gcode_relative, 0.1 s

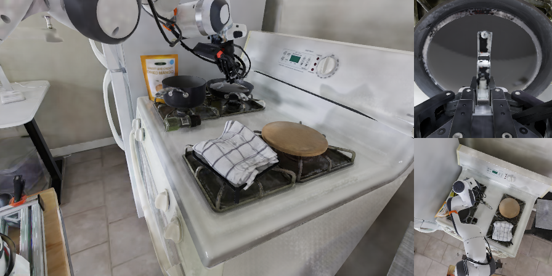R 811 264 108, 36 2 -93, 2 100 2, 16. Camera 225 -367 343, 51 68 -52, 81 -58 4

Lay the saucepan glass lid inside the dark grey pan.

G91 G1 X0.3 Y-0.2 Z0.4 A0.0 B0.0 C0.0 S0.2
